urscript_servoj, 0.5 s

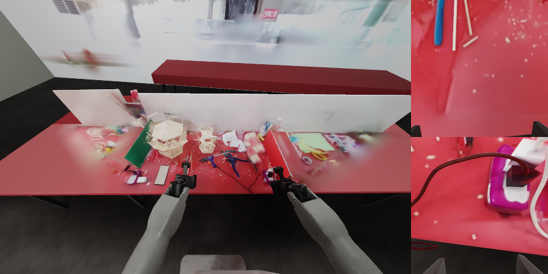R joints 16 -32 5 107 -27 -53 -7, 485 -349 158, 57 -3 -82, 15 -98 14, 46. L joints -9 15 -15 -108 32 54 -25, 511 164 168, 61 -6 -79, -8 -100 1, 69. Torso joints -132. Base. Camera 158 61 904, 68 0 -73, 0 -100 0
servoj([0.2726, -0.5621, 0.0793, 1.8702, -0.4699, -0.9255, -0.1233]) # right
rq_move(125) # right
servoj([-0.1602, 0.2678, -0.2701, -1.8839, 0.5546, 0.9434, -0.4341]) # left
rq_move(59) # left
set_torso([-0.132])
set_base([0.000, 0.000, 0.0000])

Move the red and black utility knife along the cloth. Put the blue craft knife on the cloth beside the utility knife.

rq_move(122) # right
rq_move(58) # left
set_base([0.025, 0.001, 0.0049])
